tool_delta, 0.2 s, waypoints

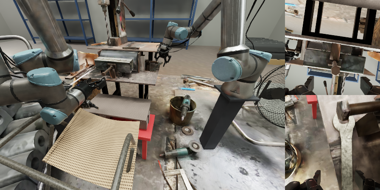R 156 342 990, -23 97 -4, -88 -20 43, 68. L -258 290 593, 20 0 98, -97 14 20, 87. Camera 368, 0 56 83, 100 0 0

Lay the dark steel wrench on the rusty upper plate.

R501502504500500500499 L500500500500500500501
